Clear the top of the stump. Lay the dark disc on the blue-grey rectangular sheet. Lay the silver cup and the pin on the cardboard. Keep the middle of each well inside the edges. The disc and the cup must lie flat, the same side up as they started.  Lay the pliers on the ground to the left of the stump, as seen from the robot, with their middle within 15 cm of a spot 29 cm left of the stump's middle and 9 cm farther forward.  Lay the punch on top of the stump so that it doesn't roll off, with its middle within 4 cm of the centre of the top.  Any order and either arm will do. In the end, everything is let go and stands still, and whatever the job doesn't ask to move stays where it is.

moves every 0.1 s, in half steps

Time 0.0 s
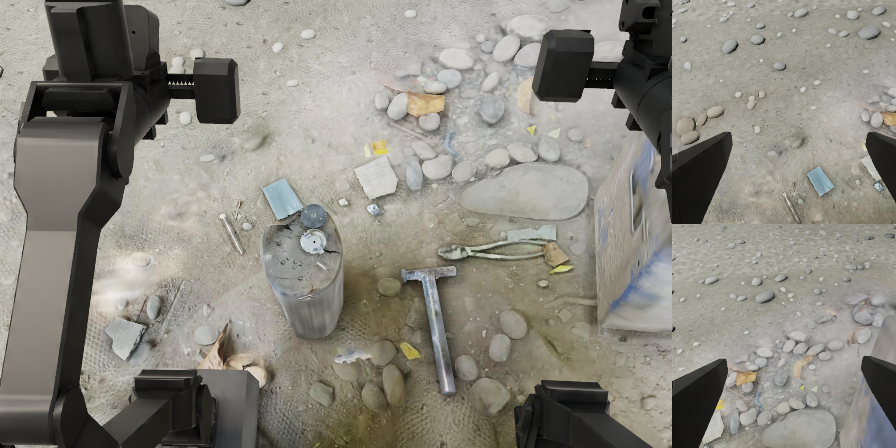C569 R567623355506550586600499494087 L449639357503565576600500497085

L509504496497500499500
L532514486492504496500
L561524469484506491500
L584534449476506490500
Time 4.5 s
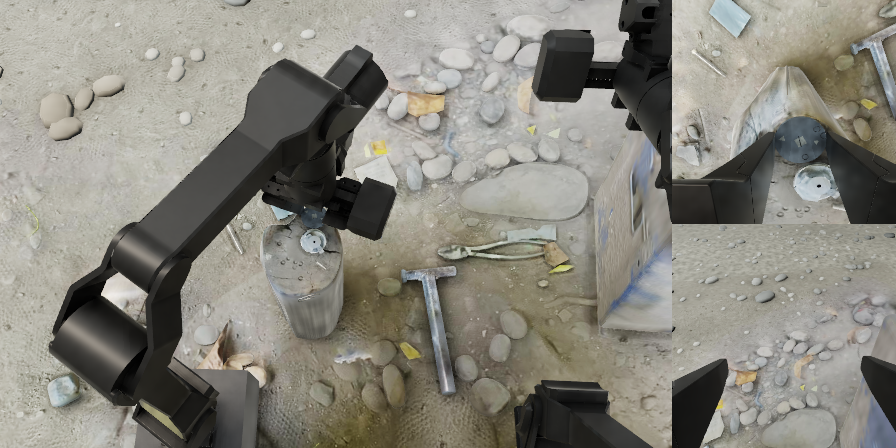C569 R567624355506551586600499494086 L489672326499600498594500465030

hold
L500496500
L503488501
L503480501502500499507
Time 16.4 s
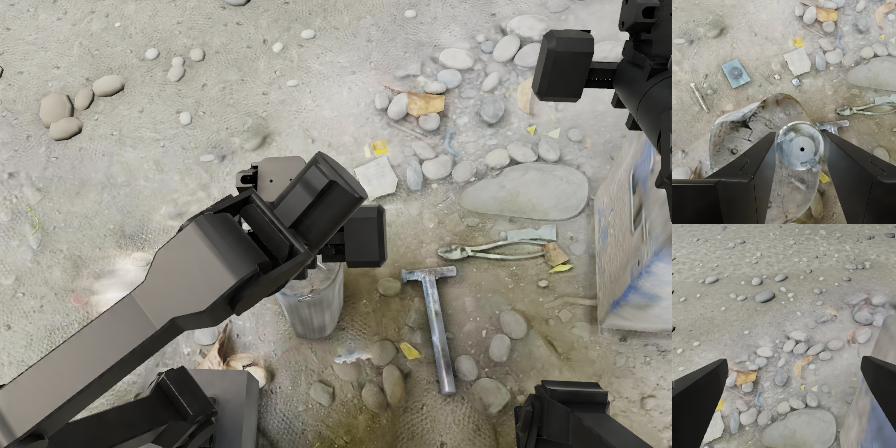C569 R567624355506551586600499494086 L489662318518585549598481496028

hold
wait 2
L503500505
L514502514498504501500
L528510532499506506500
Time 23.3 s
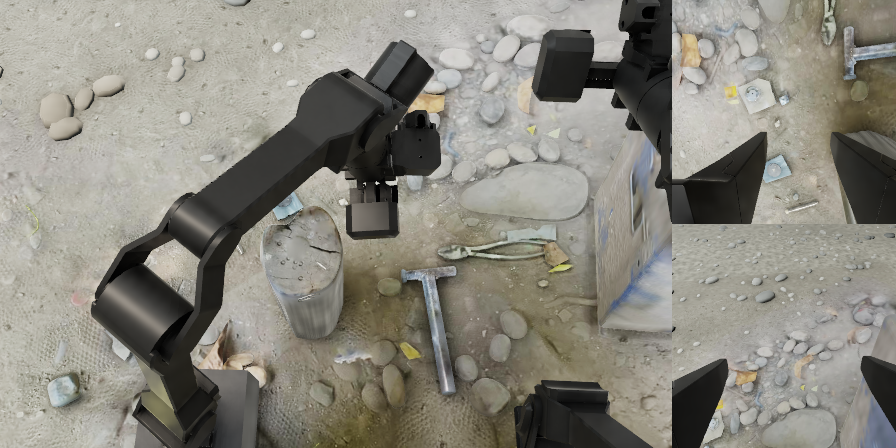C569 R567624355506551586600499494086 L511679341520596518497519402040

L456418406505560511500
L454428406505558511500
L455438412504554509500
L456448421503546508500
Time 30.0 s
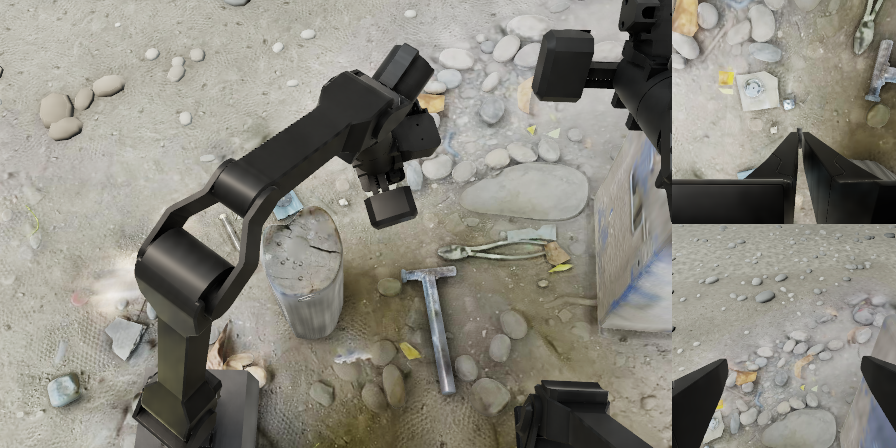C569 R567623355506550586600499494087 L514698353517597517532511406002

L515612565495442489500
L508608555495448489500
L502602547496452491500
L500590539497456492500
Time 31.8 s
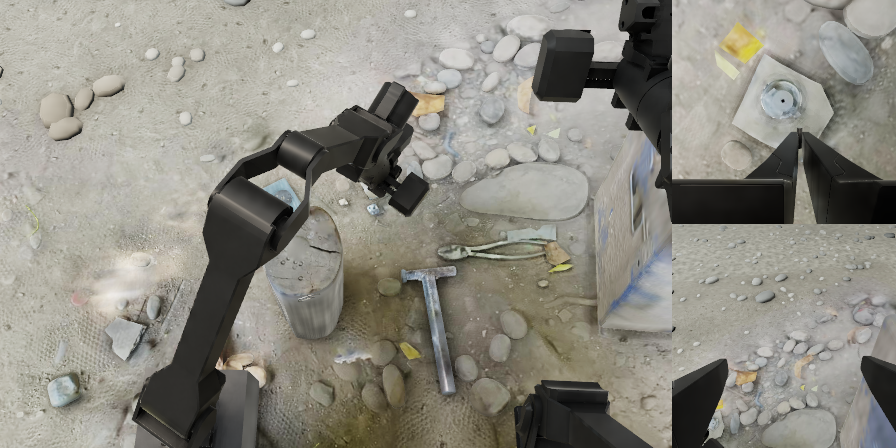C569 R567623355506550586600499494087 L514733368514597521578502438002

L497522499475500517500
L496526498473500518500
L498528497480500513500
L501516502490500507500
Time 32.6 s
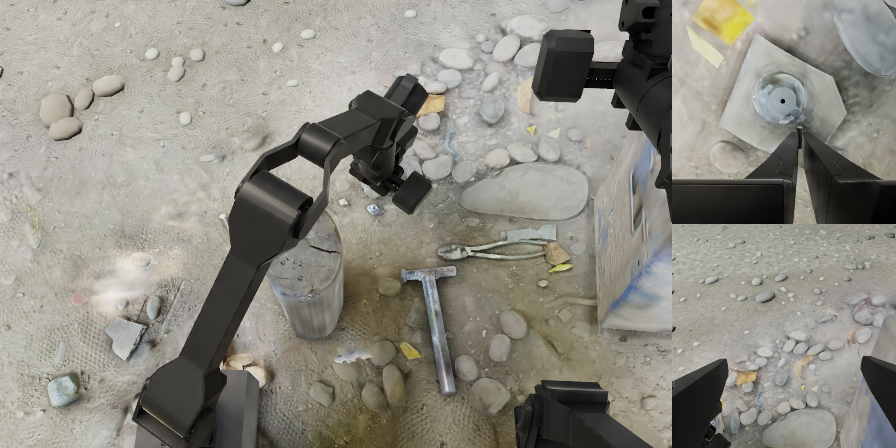C569 R567623355506550586600499494087 L513739367504600505578500438002

L498506501
L500504500
L500504500500500500509
L499504498500500500509
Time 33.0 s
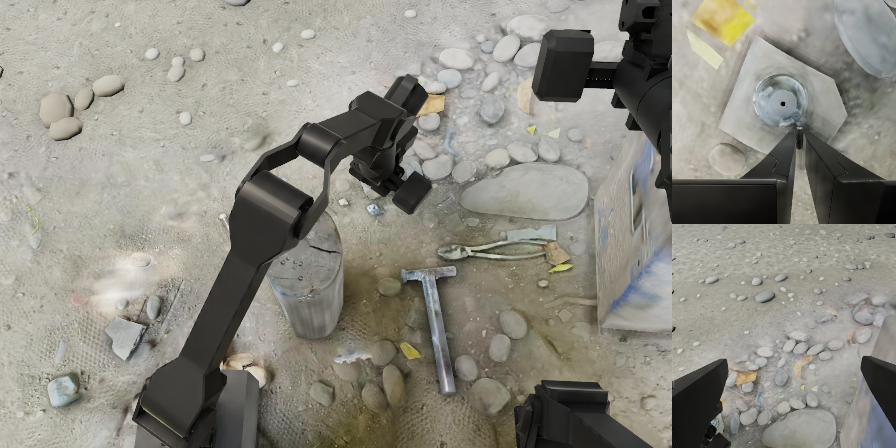C569 R567623355506550586600499494087 L513740367504600505578500438008

L499504498500500500506
hold
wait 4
L500496500
L499492498
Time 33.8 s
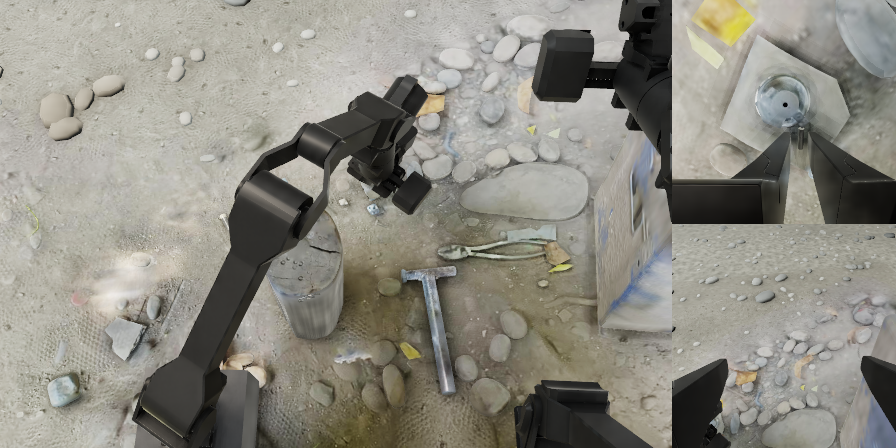C569 R567623355506550586600499494087 L513740367504600505579500438011

L500482500
L500476500
L499472503502500499537
L501472504502500499537
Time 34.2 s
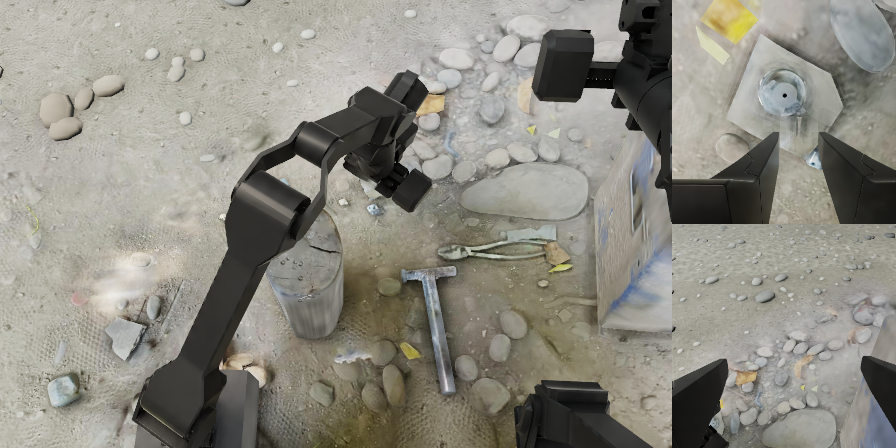C569 R567623355506550586600499494087 L513736367503600505579500438035

L501472502500500500524
L499472503
L501480502
L502490503
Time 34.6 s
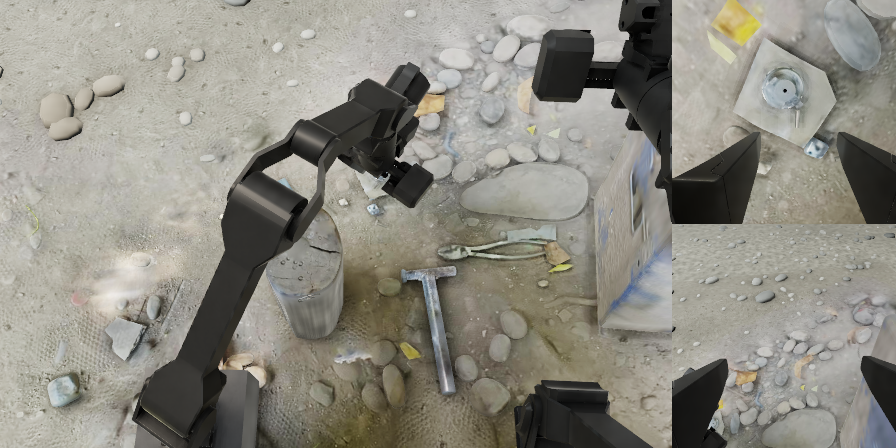C569 R567623355506550586600499494087 L513732367503600505579500438048

L501496504
L502494503
L501496502
hold
L522496493501510497500
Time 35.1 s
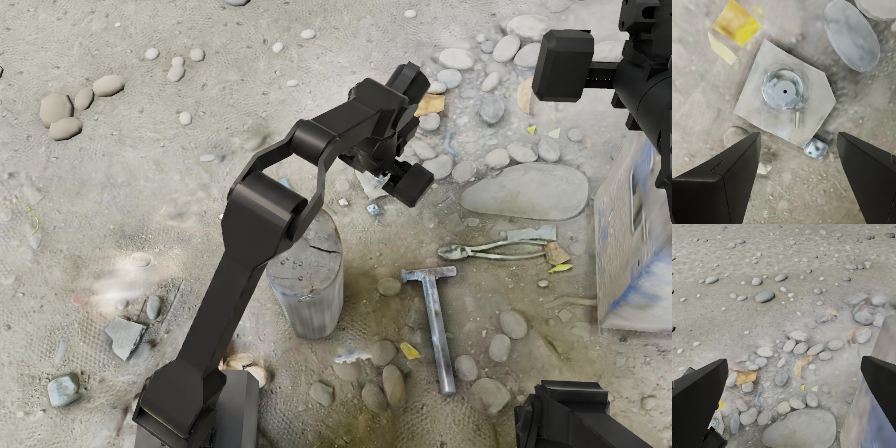C569 R567623355506550586600499494087 L513732367503600505578500438048

L580494468504540495500
L646492431506574491500
L690490392507596488500
L689490368507600488500
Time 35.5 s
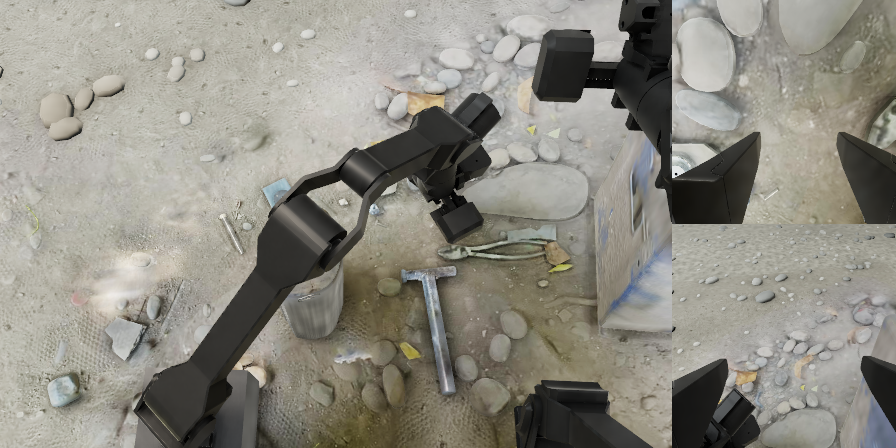C569 R567623355506550586600499494087 L542730352513599504538499407048

L656488374508588490500
L597494408506558494500
L538498463501522497500
L505502497
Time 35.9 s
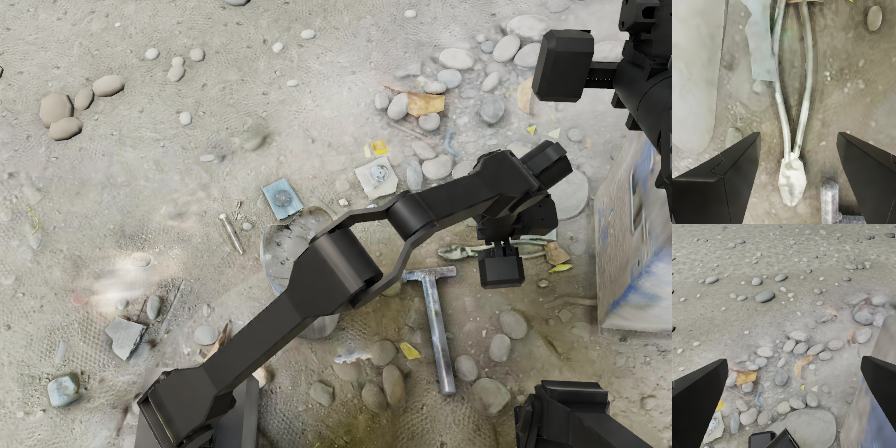C569 R567623355506550586600499494087 L560729337518598501504500400048

L498500504
hold
hold
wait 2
L502510499
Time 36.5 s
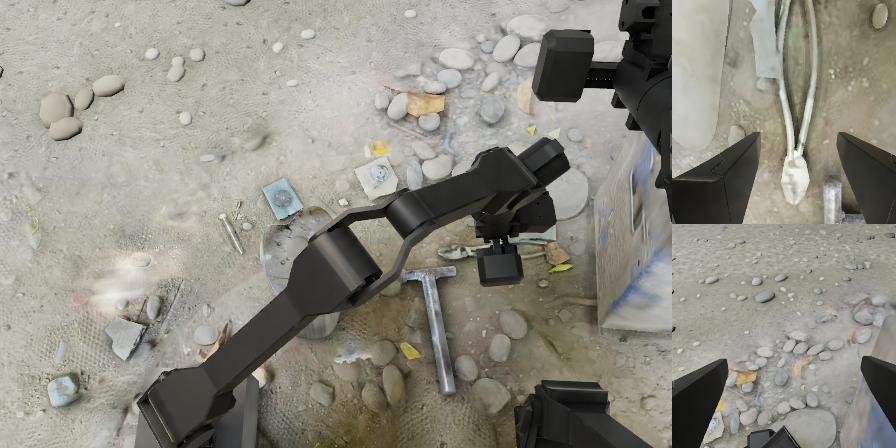C569 R567623355506550586600499494087 L559730337518598500504500400048

L504522499
L503530498
L502530499
L503530501
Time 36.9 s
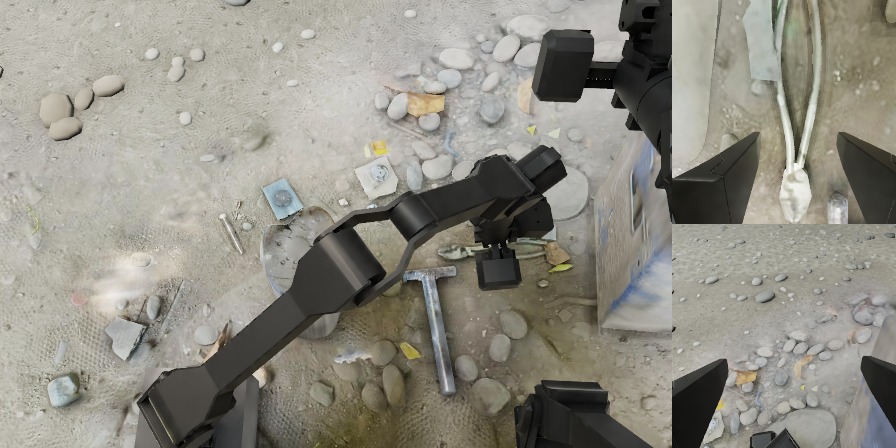C569 R567623355506550586600499494087 L560735337518598500504500400048

L502530499
L502522499
L501514502
L498510501
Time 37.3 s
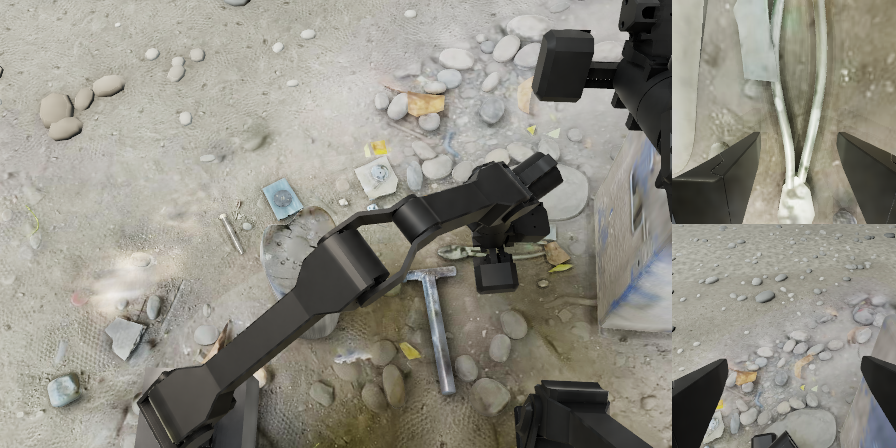C569 R567623355506550586600499494087 L560739337518598500504500400048

L500506500
L500504500500500500460
L500502500500500500460
L498500501501500502465
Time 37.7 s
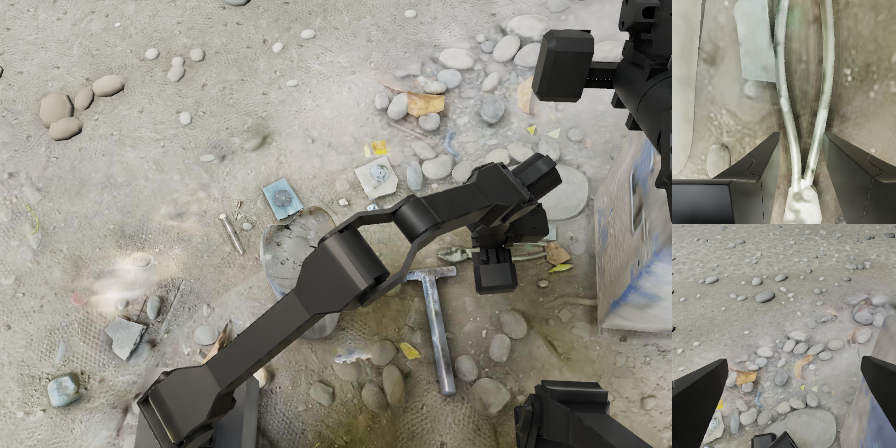C569 R567623355506550586600499494087 L560740337518598500504500400023

L500500500500500500477
L500502500500500500477
L500500500500500500477
L502494499
L500490500
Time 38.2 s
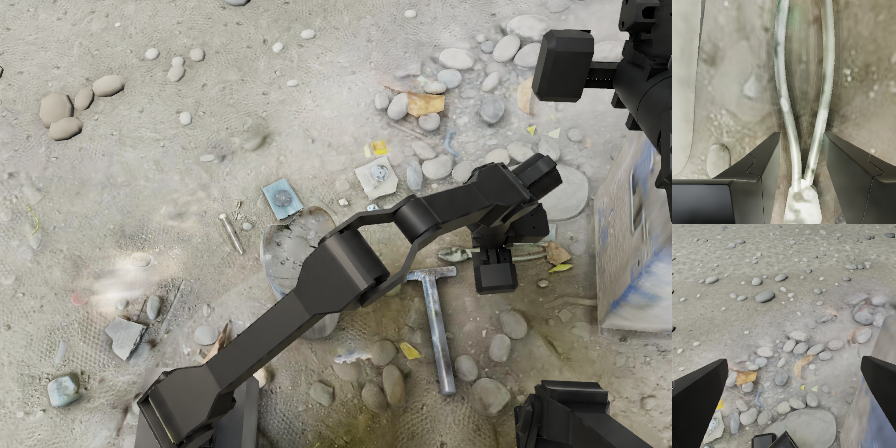C569 R567623355506550586600499494087 L560740337518598500504500400023

L499482498
L499472503
L501468502
L501470502
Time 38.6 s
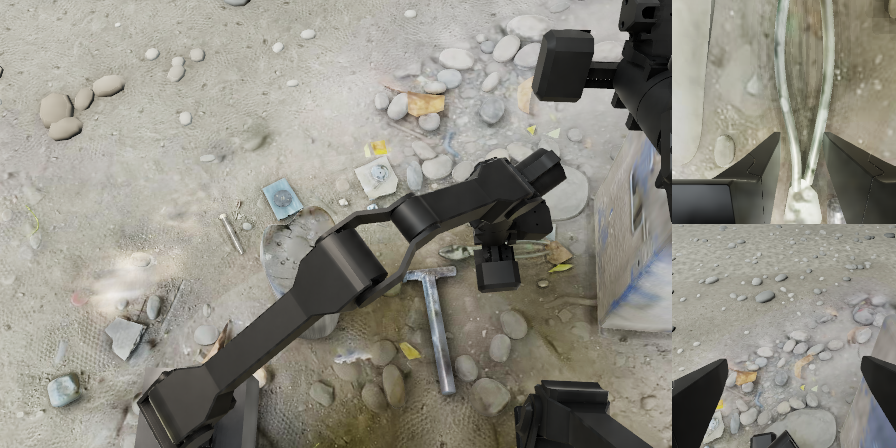C569 R567623355506550586600499494087 L560735337518598500504499400023

L501470502
L501470502
L499470503
L501470502
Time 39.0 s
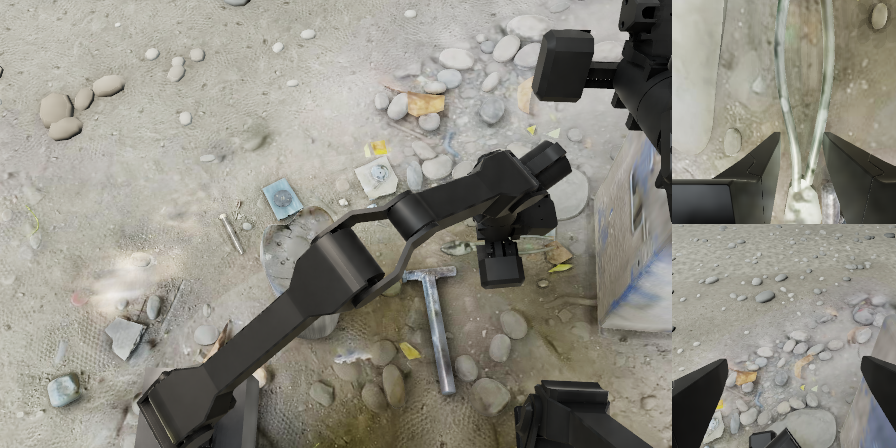C569 R567623355506550586600499494087 L560730337518598500504499400023

L499480503
L501490502
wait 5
L492500510500496500490
L471502532498488501490
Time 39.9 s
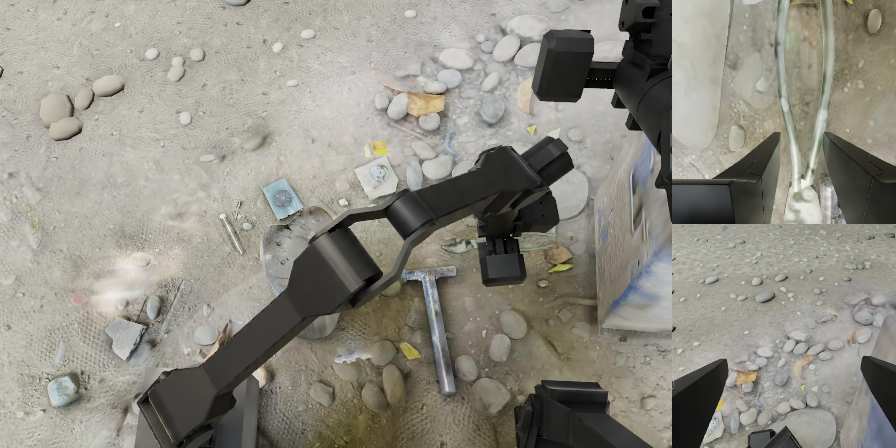C569 R567623355506550586600499494087 L559728338518598500506499400023

L438504561498474501490
L402506587500460500490
L369506603500448500490
L336508608500438500490
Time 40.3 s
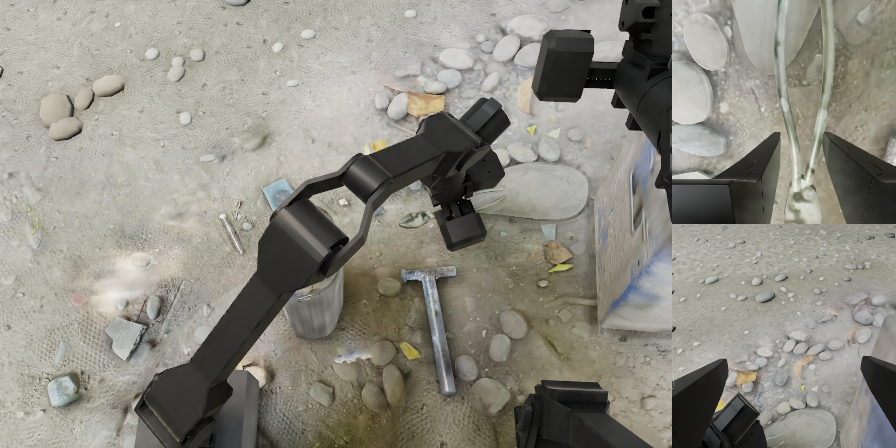C569 R567623355506550586600499494087 L538729355517598505535499406023

L309510599500430500490
L286512583500426500490
L271510557498422501490
L260512531500418500490
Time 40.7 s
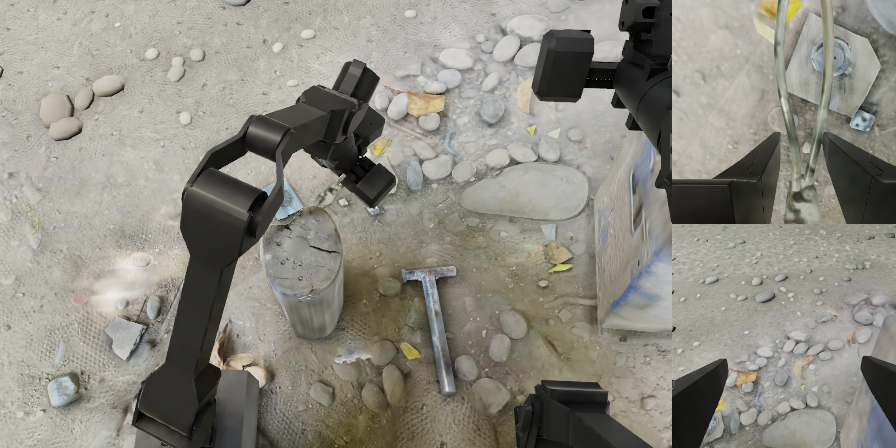C569 R567623355506550586600499494087 L495730369511599513577500436023

L264514500500416500490
L275514470499418498490
L296512444501424497490
L322512429502428499490
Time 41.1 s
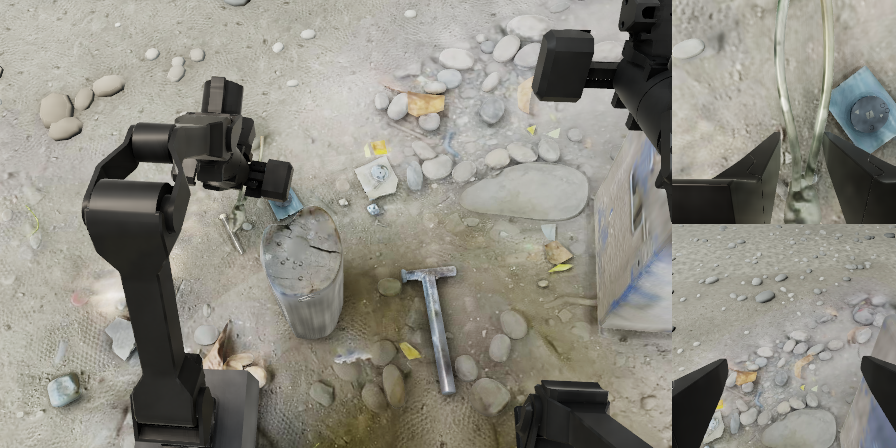C569 R567623355506550586600499494087 L452732362503598517599500487023

L351510422502434499490
L380510419500442500490
L409508426500454500490
L439506442502466499490
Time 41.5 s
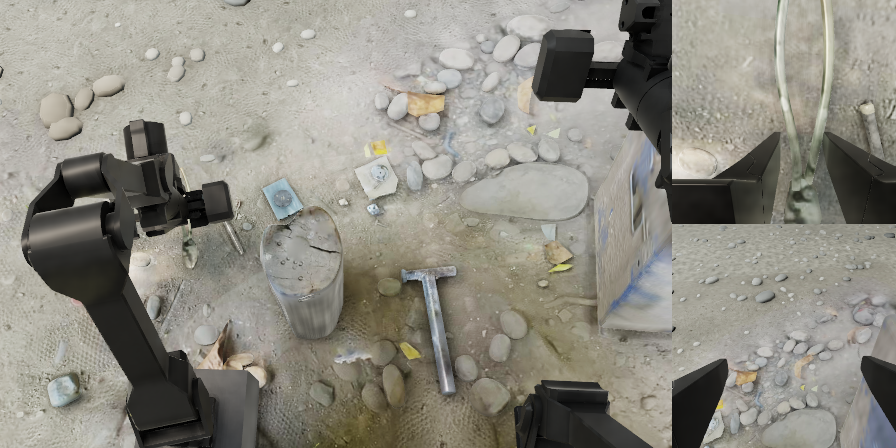C569 R567623355506550586600499494087 L430733347496598517597500524023

L464504464500480500490
L488502486500492500490
hold
hold
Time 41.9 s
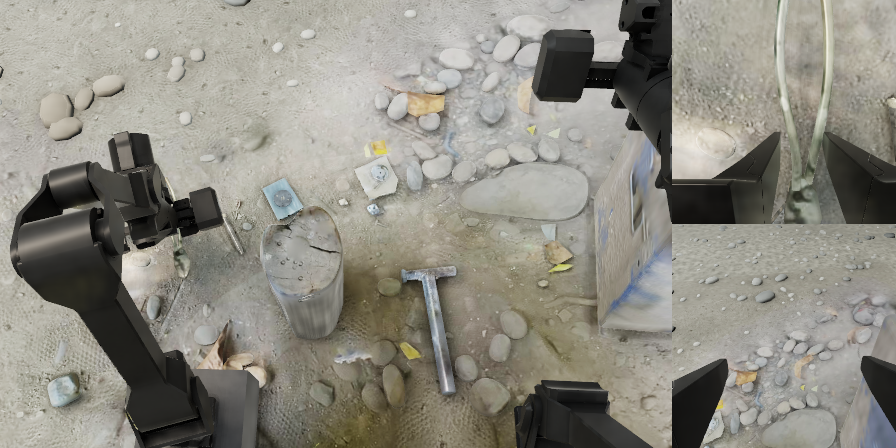C569 R567623355506550586600499494087 L427734344495598517595500530023

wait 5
L500510500
L500520500
L498526501
L500528500
